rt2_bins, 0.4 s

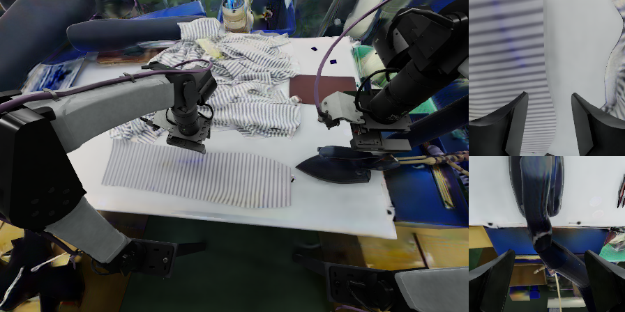R 322 -261 175, 4 3 -100, 100 6 4, 83. L 330 163 59, 5 18 -98, 99 -11 3, 51. Camera 72 2 566, 40 11 -91, 11 -99 -7

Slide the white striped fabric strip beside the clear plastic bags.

0 128 128 128 128 128 129 15 128 128 127 127 129 129 107
